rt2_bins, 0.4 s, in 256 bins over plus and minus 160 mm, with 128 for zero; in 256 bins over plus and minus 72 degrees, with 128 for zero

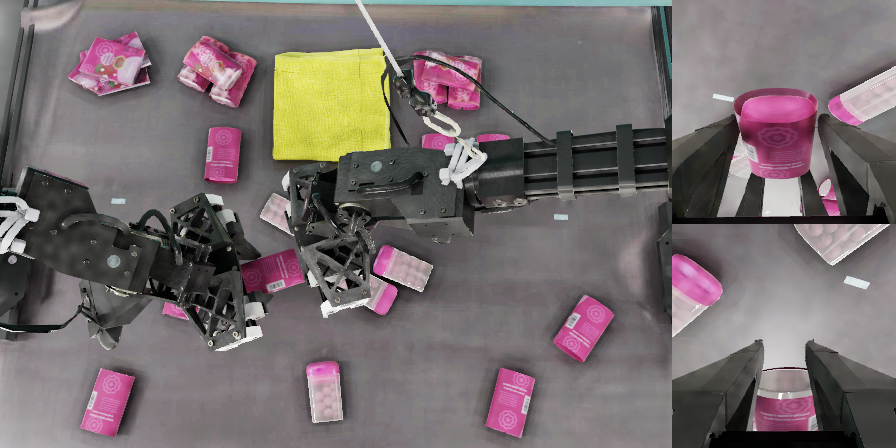R 0 38 67, -9 22 -97, -95 -32 2, 21. L -22 97 73, 13 -36 -93, 94 34 0, 41. Camera -169 6 806, 28 1 -96, 2 -100 0

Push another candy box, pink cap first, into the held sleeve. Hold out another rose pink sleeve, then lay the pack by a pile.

0 128 129 128 128 128 128 174 128 128 128 128 128 128 135
